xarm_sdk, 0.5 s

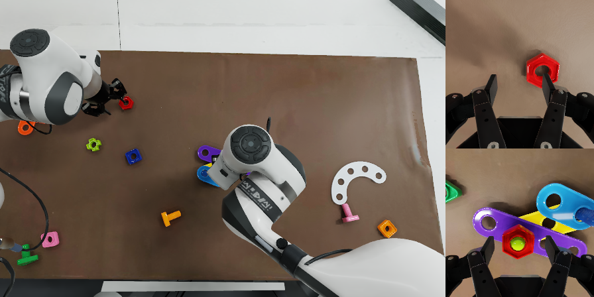R 525 -39 55, 0 0 -100, -4 100 0, 74. L 715 365 40, 0 0 -100, 68 -74 0, 59. Camera 459 14 760, 15 -2 -99, 0 -100 2
right.set_servo_cartesian([525.2, -39.3, 54.7, -179.9, -0.3, -177.5])
right.set_gripper_position(719)
left.set_servo_cartesian([715.0, 365.1, 40.0, -179.8, 0.0, 42.5])
left.set_gripper_position(577)

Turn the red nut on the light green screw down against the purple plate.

right.set_servo_cartesian([526.7, -38.7, 56.4, -180.0, -0.1, -177.6])
right.set_gripper_position(335)
left.set_servo_cartesian([714.9, 364.8, 40.0, -179.8, 0.0, 42.5])
left.set_gripper_position(576)
